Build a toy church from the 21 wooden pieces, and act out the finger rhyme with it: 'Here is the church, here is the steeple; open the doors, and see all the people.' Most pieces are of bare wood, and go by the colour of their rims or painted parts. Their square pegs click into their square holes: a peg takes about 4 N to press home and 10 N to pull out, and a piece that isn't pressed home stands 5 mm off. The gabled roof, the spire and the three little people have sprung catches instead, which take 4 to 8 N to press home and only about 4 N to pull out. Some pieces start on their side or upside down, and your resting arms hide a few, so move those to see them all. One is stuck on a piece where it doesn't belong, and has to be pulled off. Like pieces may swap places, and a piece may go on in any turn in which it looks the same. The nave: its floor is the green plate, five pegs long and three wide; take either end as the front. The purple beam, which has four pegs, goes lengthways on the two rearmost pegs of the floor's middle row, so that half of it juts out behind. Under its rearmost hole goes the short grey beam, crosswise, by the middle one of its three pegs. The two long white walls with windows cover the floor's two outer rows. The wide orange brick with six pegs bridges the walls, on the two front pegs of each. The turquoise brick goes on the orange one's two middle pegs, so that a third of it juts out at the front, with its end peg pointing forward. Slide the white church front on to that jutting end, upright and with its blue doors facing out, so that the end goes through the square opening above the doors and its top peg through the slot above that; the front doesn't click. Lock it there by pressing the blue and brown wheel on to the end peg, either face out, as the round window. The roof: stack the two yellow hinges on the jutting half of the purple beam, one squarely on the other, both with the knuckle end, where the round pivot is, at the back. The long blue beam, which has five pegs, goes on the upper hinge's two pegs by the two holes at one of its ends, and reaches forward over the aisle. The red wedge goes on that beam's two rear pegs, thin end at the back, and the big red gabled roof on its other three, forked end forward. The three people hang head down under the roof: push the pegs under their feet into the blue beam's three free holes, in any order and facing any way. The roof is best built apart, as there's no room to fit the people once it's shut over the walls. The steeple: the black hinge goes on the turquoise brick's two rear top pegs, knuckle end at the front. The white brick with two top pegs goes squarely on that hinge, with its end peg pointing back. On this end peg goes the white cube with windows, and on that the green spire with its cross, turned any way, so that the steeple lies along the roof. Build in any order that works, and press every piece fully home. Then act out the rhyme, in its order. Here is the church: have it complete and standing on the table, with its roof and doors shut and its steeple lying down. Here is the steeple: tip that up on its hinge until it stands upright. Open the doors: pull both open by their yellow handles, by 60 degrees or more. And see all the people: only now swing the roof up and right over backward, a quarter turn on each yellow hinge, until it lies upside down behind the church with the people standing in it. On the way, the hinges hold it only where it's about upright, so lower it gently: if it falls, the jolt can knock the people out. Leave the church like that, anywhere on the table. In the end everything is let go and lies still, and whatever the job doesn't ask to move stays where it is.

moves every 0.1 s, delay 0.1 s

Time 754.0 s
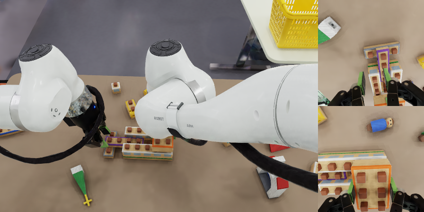C551 R506677364500600499600500496064e574562277 L461671357526597500503500600039e400553261

hold
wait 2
R500506500
R500511500
R500514500
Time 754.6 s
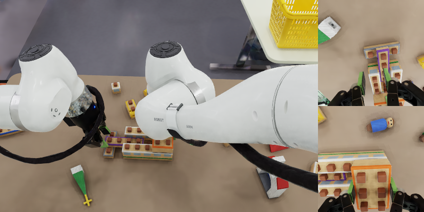C551 R506677364500600500600500496064e574562278 L461671357526597500503500600039e400553261

R500517500
R500517500
R500515499
R500500500
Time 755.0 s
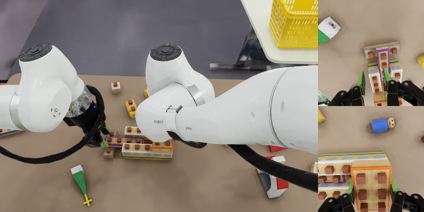C551 R506679364500600500600500496065e573563278 L461671357526597500503500600039e400553261

hold
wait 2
R500500500500500500514 L501500503501501501513
R500500500500500500511 L503500506501502501513
R500500500500500500511 L508500514502504503510
